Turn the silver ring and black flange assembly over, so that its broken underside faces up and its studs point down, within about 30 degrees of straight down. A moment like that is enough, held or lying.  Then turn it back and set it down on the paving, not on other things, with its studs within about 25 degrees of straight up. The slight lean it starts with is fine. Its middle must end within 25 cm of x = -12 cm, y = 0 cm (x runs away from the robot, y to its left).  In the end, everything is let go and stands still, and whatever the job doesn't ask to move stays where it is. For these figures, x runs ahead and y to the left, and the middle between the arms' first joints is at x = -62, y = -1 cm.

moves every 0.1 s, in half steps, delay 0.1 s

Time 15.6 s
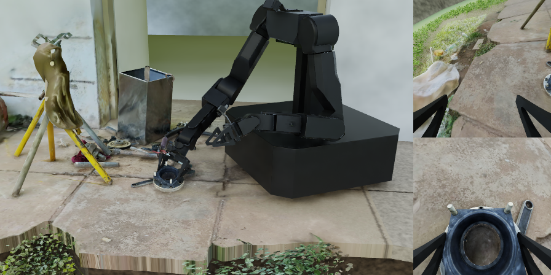C520 R458705697454573450416483552098e518626774 L502647640413538468479530593099e621639661

hold
hold
hold
hold
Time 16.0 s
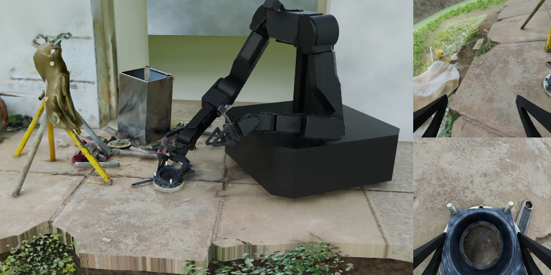C520 R458705697454573450416482551098e518626773 L502647640413538468479530593099e621639661

hold
hold
hold
R500500500500500500460
R500500500500500500460
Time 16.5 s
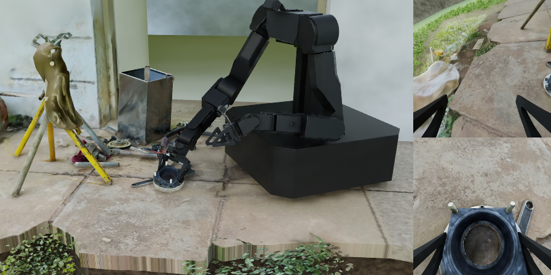C520 R459705697454573450416481550096e518626773 L502647640413538468479530593099e621639661

R500500500500500500460
R500500500500500500460
R500500500500500500460
R499488493
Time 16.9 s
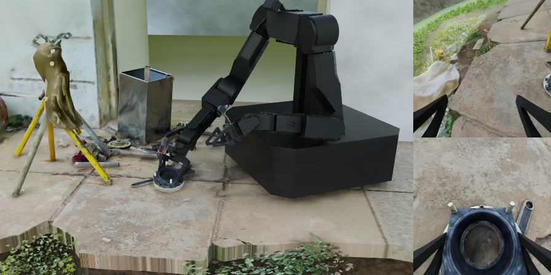C520 R459705697454573450416481550094e518626773 L502647640413538468479530593099e621639661

R496476484500500503490
R497454486503498511490
R497430486504494521490
R499398482501486533490
